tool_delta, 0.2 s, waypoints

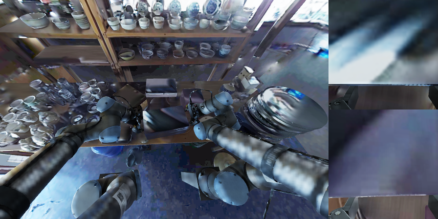R 179 646 333, -45 89 10, -19 -21 96, 88. L -126 646 273, 42 91 8, 20 -1 -98, 88. Camera 760, 3 85 52, 100 -3 0

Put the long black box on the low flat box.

R503503497500501500500 L503499498500501500500
